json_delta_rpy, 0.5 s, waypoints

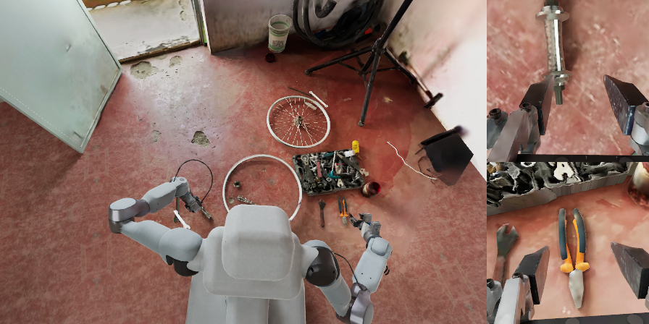R 292 -618 153, 68 0 -73, 0 -100 0, 58. L 278 333 81, -19 -19 -96, -71 71 0, 45. Camera -21 31 1557, 40 2 -92, 6 -100 0

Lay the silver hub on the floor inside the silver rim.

{"right": {"position": {"x": 0.1, "y": 0.0, "z": 0.1}, "rotation": {"roll": -0.1, "pitch": -0.1, "yaw": 0.0}}, "left": {"position": {"x": -3.7, "y": -32.3, "z": -2.7}, "rotation": {"roll": -0.2, "pitch": 0.0, "yaw": 1.7}, "grip": 0.43}}
